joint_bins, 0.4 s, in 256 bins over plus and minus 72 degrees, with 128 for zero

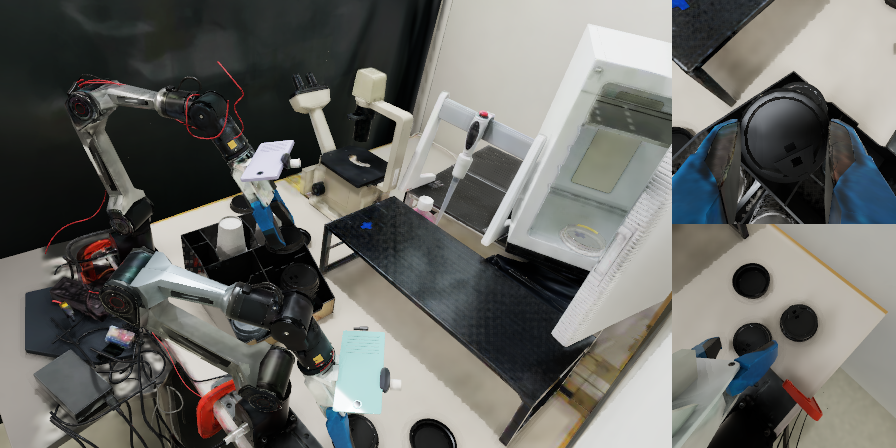R joints -52 30 -18 2 53 135, 103 -404 48, 34 -41 -85, -77 -64 0, 95. L joints -55 75 -73 -1 54 134, 216 -25 199, 35 -46 -81, -78 -62 1, 72. Camera -299 -654 847, 59 54 -60, 74 -67 12

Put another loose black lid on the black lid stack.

129 128 128 128 128 129 177 128 128 129 128 128 128 124
